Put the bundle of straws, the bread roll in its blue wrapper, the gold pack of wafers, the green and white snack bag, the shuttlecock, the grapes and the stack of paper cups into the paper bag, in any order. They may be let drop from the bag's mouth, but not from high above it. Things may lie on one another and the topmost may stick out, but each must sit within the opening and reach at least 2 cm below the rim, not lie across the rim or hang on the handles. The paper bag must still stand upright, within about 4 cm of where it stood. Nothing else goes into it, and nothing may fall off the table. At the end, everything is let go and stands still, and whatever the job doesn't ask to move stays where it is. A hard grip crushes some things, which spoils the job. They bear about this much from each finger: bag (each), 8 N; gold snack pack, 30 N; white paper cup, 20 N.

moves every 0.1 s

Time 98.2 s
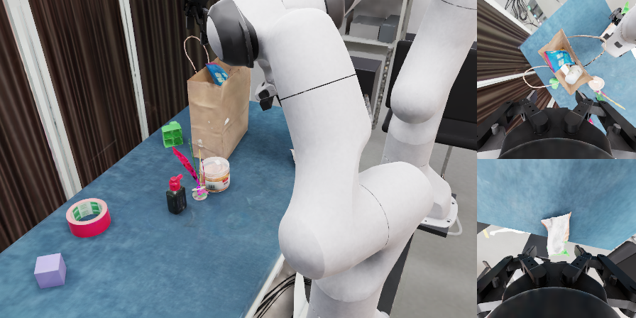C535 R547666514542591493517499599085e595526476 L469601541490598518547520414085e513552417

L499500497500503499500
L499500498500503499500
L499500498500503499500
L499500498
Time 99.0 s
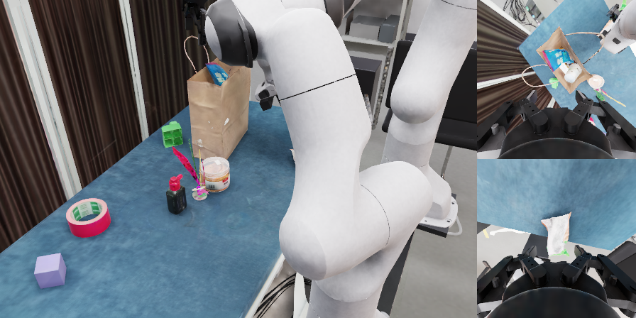C535 R547666514542591493517499599085e595526476 L468601540490598517545520413085e512551416

L503500502
L502500502
hold
hold
hold
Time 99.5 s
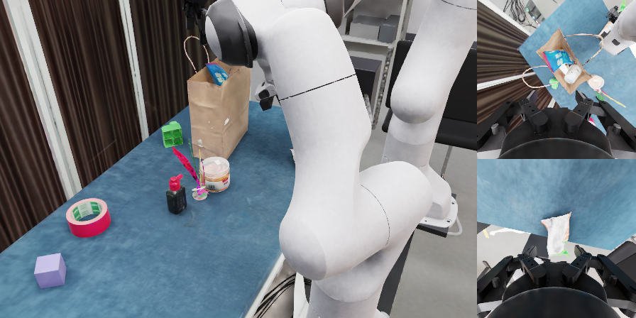C535 R547666514542591493517499599085e595526476 L468601541491598518544520413085e512551416

R507506498 L499503496500496499500
R515513497 L499506490500493499500
R525522496500501500500 L498511479499486498500
R532529496 L498515468499480497500
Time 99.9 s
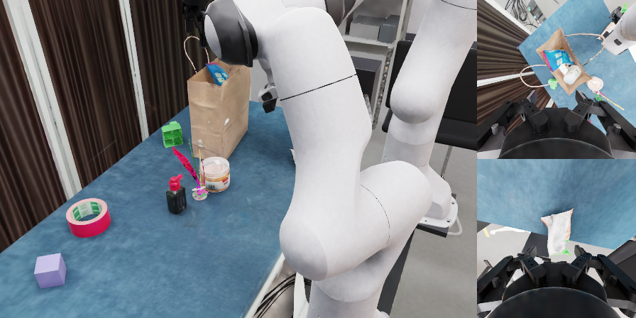C535 R550668513543590492518500598085e595526476 L468603539492598517550519416085e512550414

R530533498 L498518459498475497500
R526534499501501501500 L498519453498472497500
R516534500 L499520449497470497500
R509535501 L500520448497470497500
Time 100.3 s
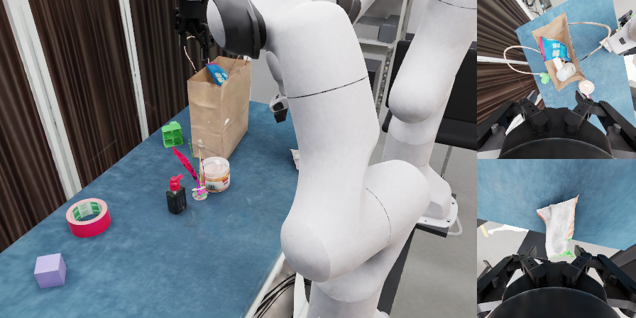C535 R558676512542590491518501598085e594526478 L466609528492599513570515430085e514544407

R504534502 L501520448498470497500
R502534502 L502520449498470498500
R501531502 L502520450498470498500
R501529502 L502519451498470497500
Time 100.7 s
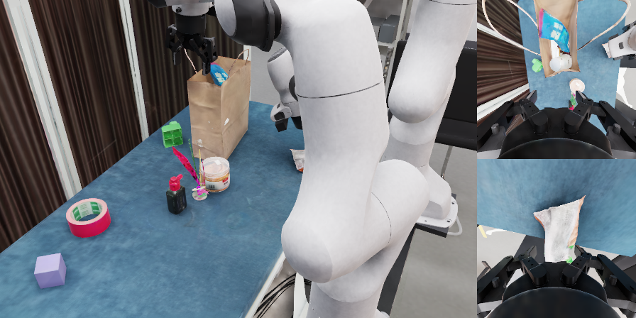C535 R558683512542590491518501598085e587528482 L466616515493599508587511452085e517538400

R500527503 L502519452499470497500
R500525504 L501519452499470497500
R499520505 L501519452499470497500
R499515505 L501519453499471497500
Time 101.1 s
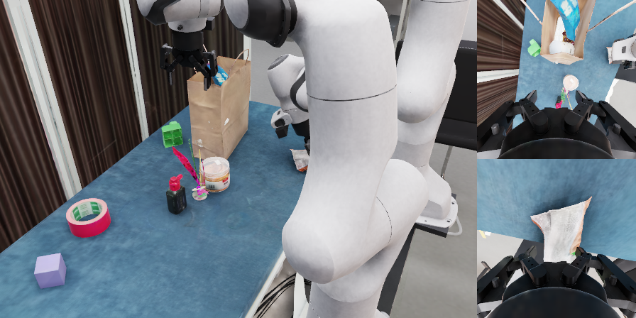C535 R559688511542590491518501598085e582529486 L465623502495600505598506479085e520534394

R498511505 L502518454499471497500
R498508505 L502518455499471498500
R498507504502501501481 L502518455499470498500
R499506503502501501481 L502518456499470498500
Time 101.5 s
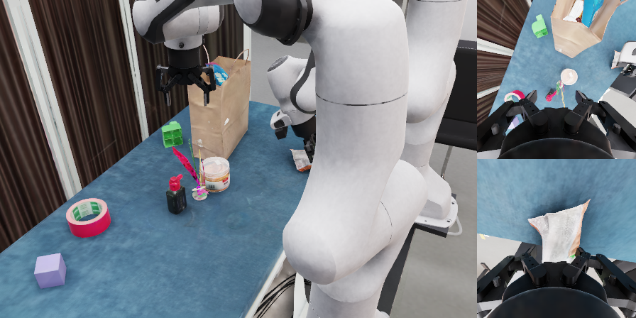C535 R558689512542590492519500598078e581530487 L464629490497600502600502507085e523532389

R500505501501501500484 L502516458499472497500
R500503500500500500493 L501514461499474497500
R501502499 L501510471499480498500
L502506479500485499500
